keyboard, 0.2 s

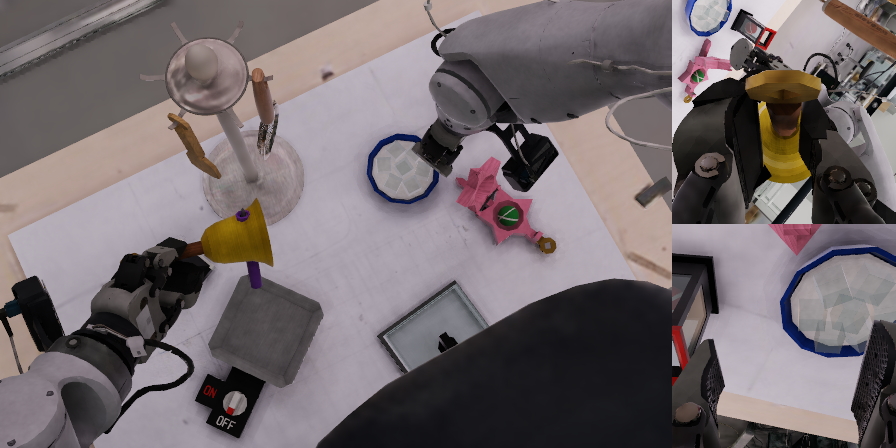R 151 1034 336, 0 100 0, -64 0 -77, 69. L -158 776 136, 30 62 72, -9 -74 67, 14. Camera 1134, 0 98 21, 100 0 0

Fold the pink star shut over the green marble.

L> d7 r5 w5 k1 e4 j7 x14
